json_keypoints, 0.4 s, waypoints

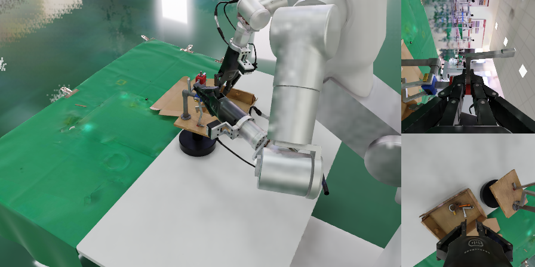R 374 -179 133, 23 10 -97, 51 83 20, 30. L 347 47 318, 91 -41 2, -2 1 100, 7. Camera -159 901 1033, 37 -63 -68, -86 -50 0
{"right": {"points": [346.4, -191.2, 249.3, 360.9, -200.3, 127.9, 386.4, -158.6, 138.1]}, "left": {"points": [237.0, 95.3, 315.2, 346.4, 46.7, 331.1, 346.9, 46.5, 304.4]}}

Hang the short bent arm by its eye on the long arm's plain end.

{"right": {"points": [328.6, -173.0, 157.4, 375.2, -213.1, 51.5, 389.8, -166.9, 51.6]}, "left": {"points": [236.9, 95.5, 315.2, 346.3, 46.9, 327.9, 346.8, 46.7, 307.9]}}
